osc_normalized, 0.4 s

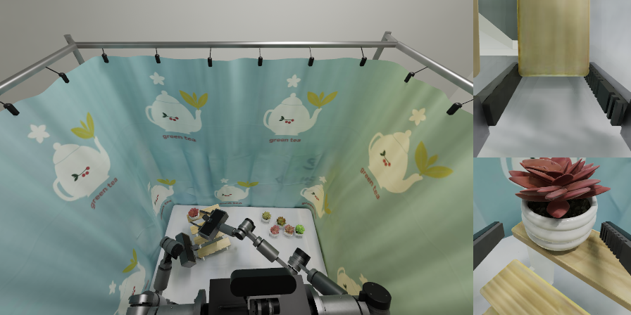R 479 269 203, 53 76 -38, 82 -56 2, 77. L 332 272 41, 12 -35 -93, -94 -35 1, 51. Camera -73 70 1250, 70 -3 -72, -5 -100 0

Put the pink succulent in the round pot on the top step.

[-0.087, -0.112, 0.049, 0.000, 0.000, 0.000, -0.67, 0.000, 0.000, 0.000, 0.000, 0.000, 0.000, 0.12]
